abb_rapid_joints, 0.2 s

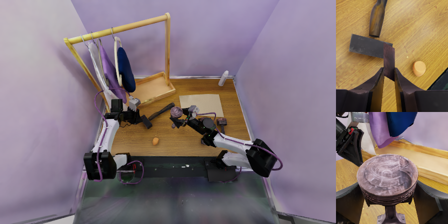R joints 46 68 25 52 -9 1, 250 -8 249, 57 81 16, 82 -58 -1, 71. L joints 2 68 50 -39 40 21, 264 218 150, 43 -62 -65, -59 -74 32, 16. Camera -143 40 976, 49 0 -87, -1 -100 0
T_ROB_R: MoveAbsJ [45.9,67.9,25.0,52.4,-8.8,1.3], vmax, fine, tool0;
T_ROB_R: g_MoveTo 70.5;
T_ROB_L: MoveAbsJ [2.2,68.2,50.0,-39.0,39.9,20.7], vmax, fine, tool0;
T_ROB_L: g_MoveTo 16.3;

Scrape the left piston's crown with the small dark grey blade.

T_ROB_R: MoveAbsJ [46.3,67.6,24.9,52.9,-8.2,1.2], vmax, fine, tool0;
T_ROB_R: g_MoveTo 30.2;
T_ROB_L: MoveAbsJ [3.7,68.4,40.9,-28.0,40.8,36.3], vmax, fine, tool0;
T_ROB_L: g_MoveTo 0.0;
